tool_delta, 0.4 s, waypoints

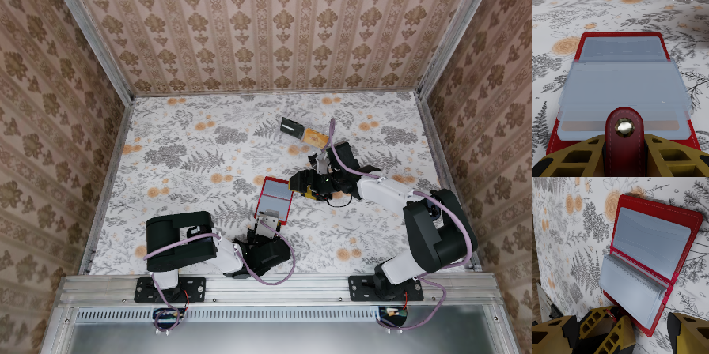R 71 864 438, -74 65 15, 67 75 5, 61. L -20 936 366, 20 42 89, 97 4 -24, 21. Camera 954, -3 87 49, 100 3 0

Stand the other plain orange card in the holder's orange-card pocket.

R461506520518481498499 L500500500500500500479
